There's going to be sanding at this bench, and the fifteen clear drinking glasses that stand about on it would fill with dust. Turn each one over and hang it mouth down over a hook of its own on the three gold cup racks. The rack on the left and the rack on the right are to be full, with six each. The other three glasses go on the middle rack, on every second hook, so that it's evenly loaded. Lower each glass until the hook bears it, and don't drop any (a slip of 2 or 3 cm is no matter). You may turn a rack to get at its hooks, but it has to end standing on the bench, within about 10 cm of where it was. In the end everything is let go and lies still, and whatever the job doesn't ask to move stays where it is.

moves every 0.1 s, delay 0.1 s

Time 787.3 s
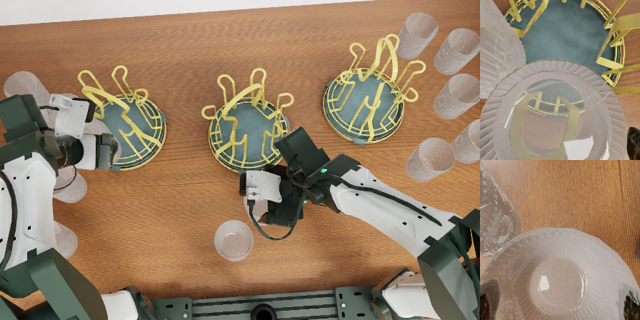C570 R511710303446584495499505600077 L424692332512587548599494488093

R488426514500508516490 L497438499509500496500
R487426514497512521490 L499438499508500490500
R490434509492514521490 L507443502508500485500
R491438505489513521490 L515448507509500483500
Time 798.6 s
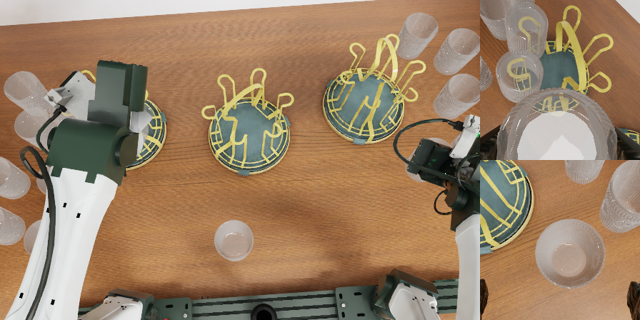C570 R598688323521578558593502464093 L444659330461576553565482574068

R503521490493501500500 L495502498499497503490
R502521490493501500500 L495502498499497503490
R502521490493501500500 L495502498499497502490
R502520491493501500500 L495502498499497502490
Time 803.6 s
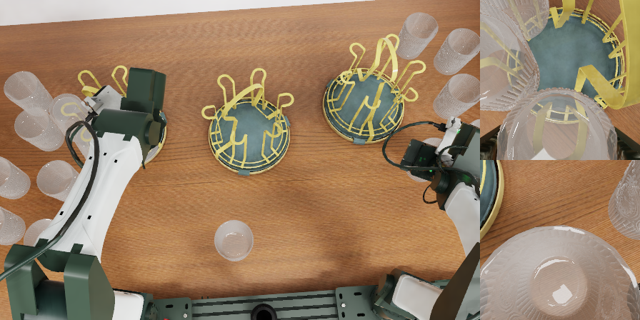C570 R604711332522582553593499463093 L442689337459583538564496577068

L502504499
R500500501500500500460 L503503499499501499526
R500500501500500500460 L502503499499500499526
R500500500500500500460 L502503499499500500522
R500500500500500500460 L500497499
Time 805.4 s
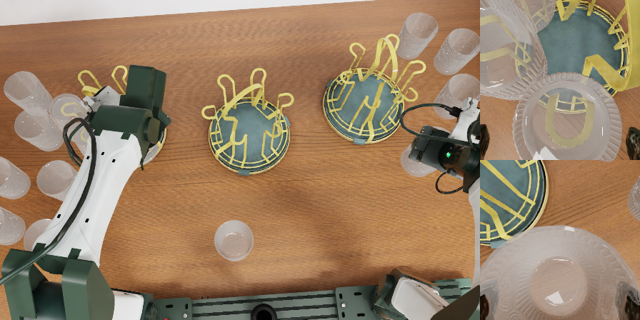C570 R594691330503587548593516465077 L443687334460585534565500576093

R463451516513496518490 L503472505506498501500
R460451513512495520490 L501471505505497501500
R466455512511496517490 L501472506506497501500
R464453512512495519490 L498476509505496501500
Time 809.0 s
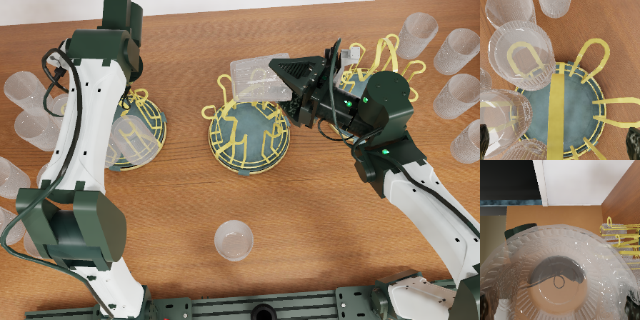C570 R512647345414506550504600496077 L430674352447582523537497593093

R490479504504501503490 L494509502
R490477504505501504490 L494509501
R493474504506501504490 L495508501
R496472503506501503490 L495507501
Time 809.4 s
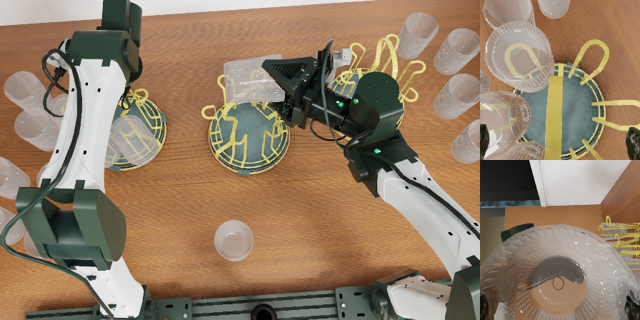C570 R509649346414506551504600494077 L430674352447582523537497593093

R498472503506501503490 L496506501
R497472502507500503490 L496506501
R497472502507500503490 L496506501
R497472502507500503490 L496505501
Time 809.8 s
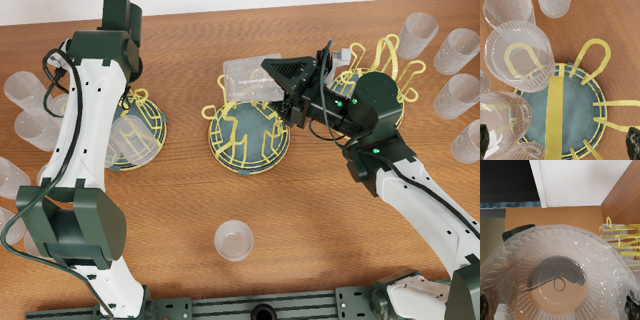C570 R509649346414506551504600495077 L430675352447582523537498593093

R498476501506500503490 L497503500
R499484500504500502490 L498501500
R500493499
R500496499
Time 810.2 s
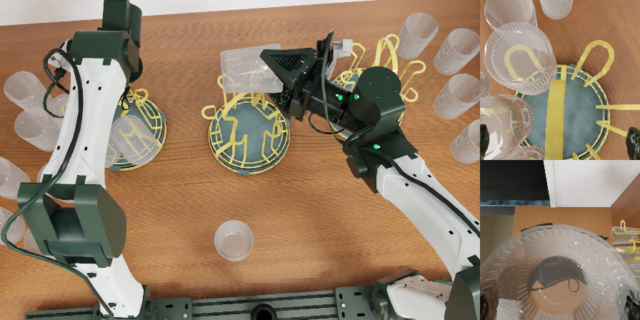C570 R508643347414501551501600499077 L429676352446581522537500593093

R500496499
R501497499
R501497499 L500500500500500500460
R501497499 L500500500500500500460
R500498499 L500500500500500500460
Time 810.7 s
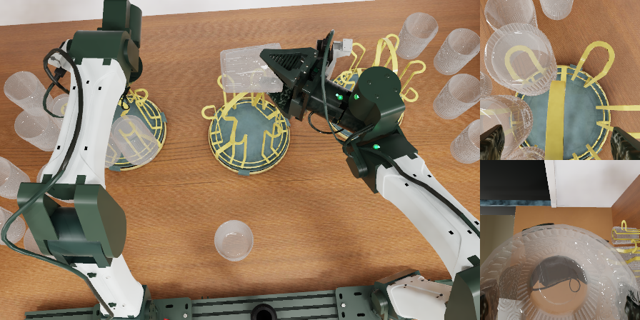C570 R508643347414501551501600500077 L429676352446581522537500593063

R501498499 L500500500500500500460
R501498499 L500500500500500500460
R500498499 L500500500500500500478
R500498499
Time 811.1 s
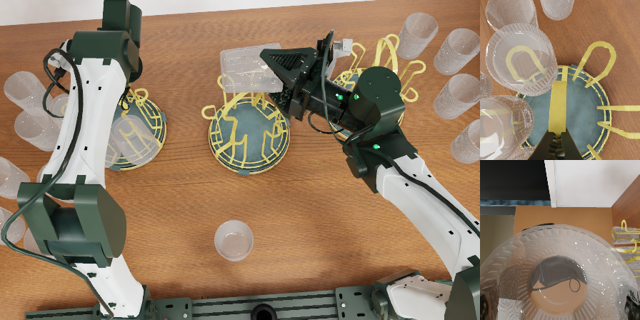C570 R508643347414501551501600500077 L429676352445581522537500593005

R501498499
R501498499
L501500500500508500496
L500500501500516500496
L501500499499523500496
L502500497497527499497
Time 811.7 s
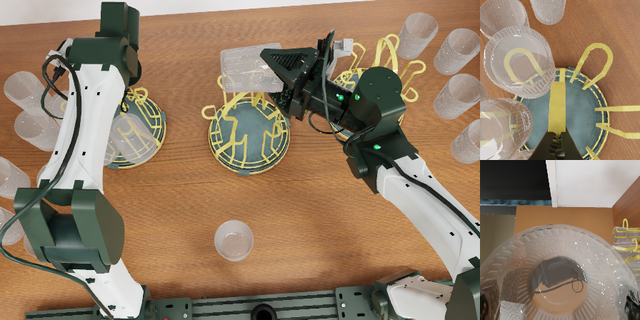C570 R508642346414501551501600500077 L428676354446579530546497589005

L503500495495529499496
L505500495495531499496
L507500495495532499496
L509500495495533499496
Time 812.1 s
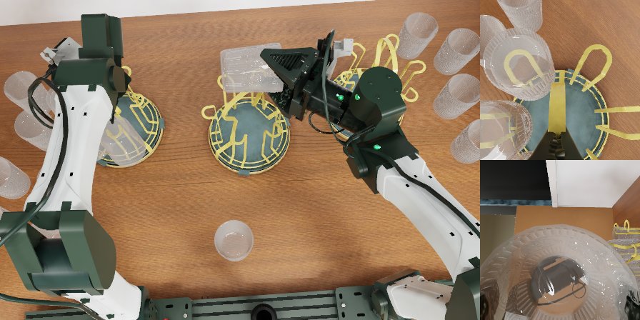C570 R508642346414501551501600500077 L425676354454578542565498576005

L510500496495534499496
L511500497495535499496
L513500498496536498496
L516500498496536498496
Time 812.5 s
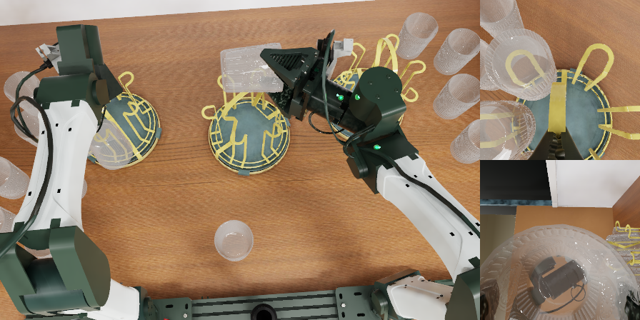C570 R508642346414501551501600500077 L423676354464579550582501557005

L518500497497537498496
L520500498497538498496
L521500498498539498496
L522500498498539498496
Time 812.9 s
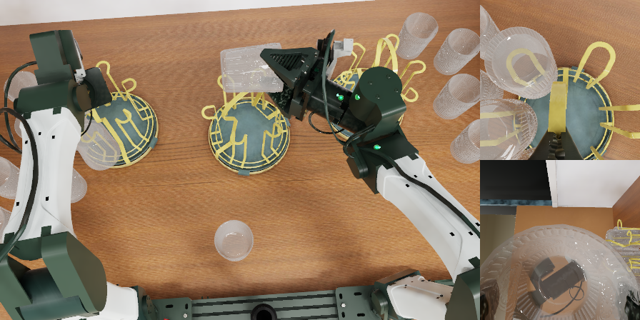C570 R508642346414501551501600500077 L422676354478580556594502533005

L523500498499539497496
L523500499499539497496
L523499499499538497497
L522499501499538498496
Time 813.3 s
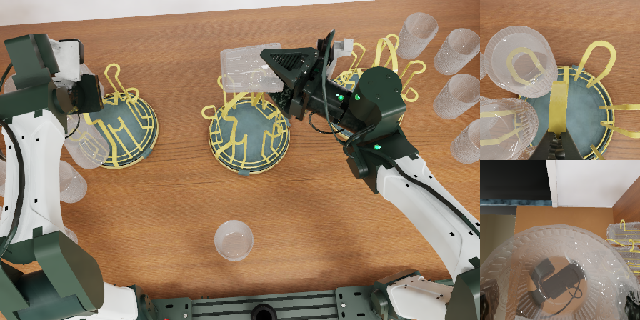C570 R508642346414501551501600500077 L422676354495581559600502505005

L521498503500537498496
L520498503501537498497
L520498502501537498496
L520498502501537497496
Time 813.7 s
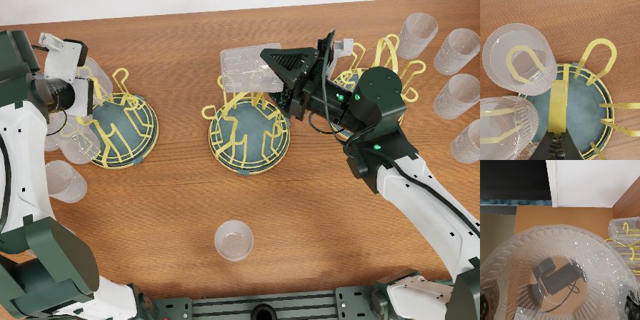C570 R508642346414501551501600500077 L422676355509582556598502480005

L519498502502537497497
L518498503503536497496
L518499503503535497497
L517499503503535498497
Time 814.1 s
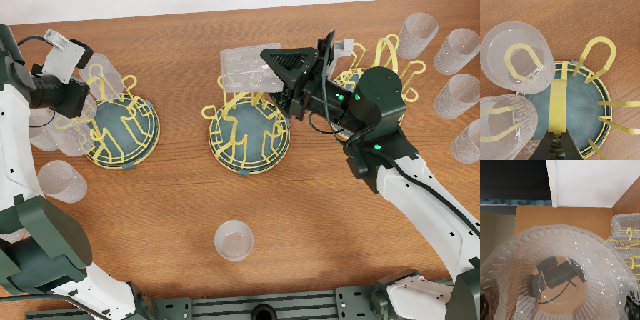C570 R508642346414501551501600500077 L423676355526583549588501452004

L516499503504534498496
L515499503504534498497
L514499503504525497496
L513499503505517497496
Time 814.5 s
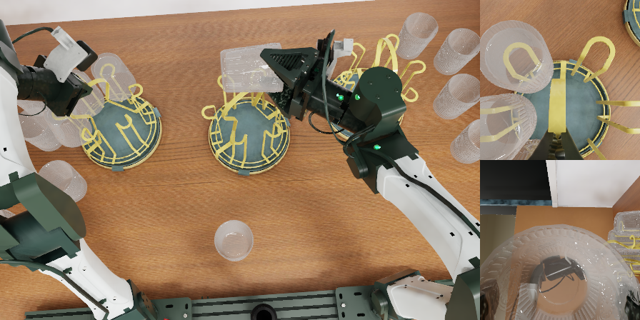C570 R508642346414501551501600500077 L424676355540584538569500427004

L512499502504510497497
L512499502503508496496
L511499502502507496496
L511499502502506496496
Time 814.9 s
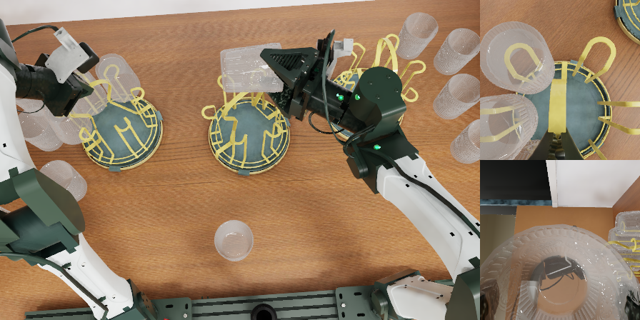C570 R508642346414501551501600500077 L425676355542583537565501424005

L510499502502505496496
L510499502501504496496
L509499502501503496496
L509499502501503497496
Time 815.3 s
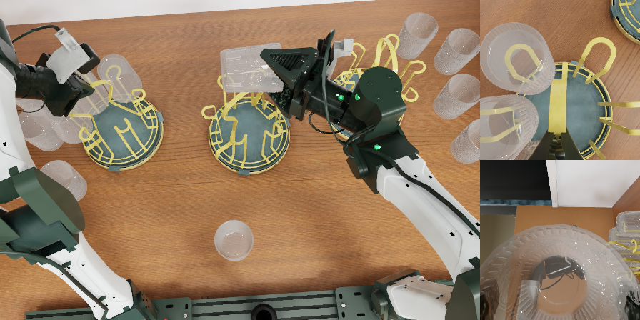C570 R508642346414501551501600500077 L425676355543583536563501423005

L508499502501502497496
L507499502501501497496
L507499502
L506499501
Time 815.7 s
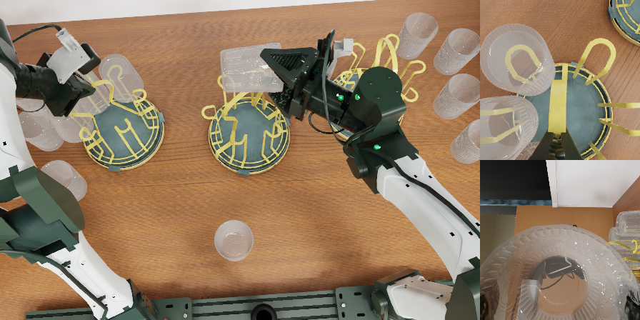C570 R508642346414501551501600500077 L426676355544582536562501422005

L506499501
L505499501500500498540
L505500501500500498540
L501499500500499500540
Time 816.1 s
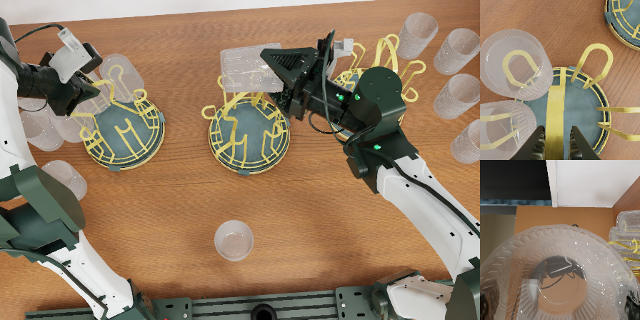C570 R508642346414501551501600500077 L428676356547581536561499420031

L492497498500497502540
L490497498500497503540
L491497498500497503522
L493497498500498503507
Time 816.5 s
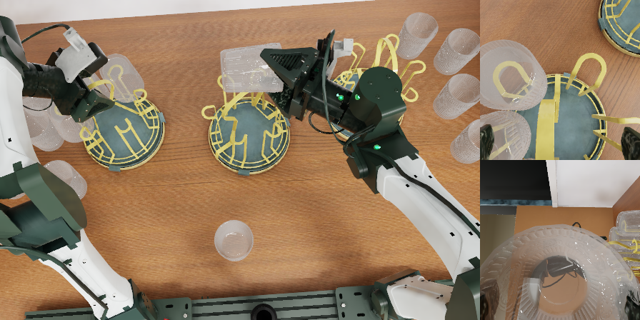C570 R508642346414501551501600500077 L430677356549580535560498420089

L493497498500498503500
L493497498500498503500
L495496499
L497495499
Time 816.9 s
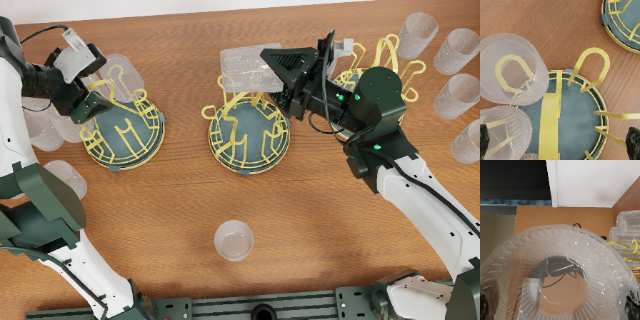C570 R508642346414501551501600500077 L429677356547581535561499421093

L505478494499497499500
L511462489497494497500
L520455488496492491500
L528458489495491487500
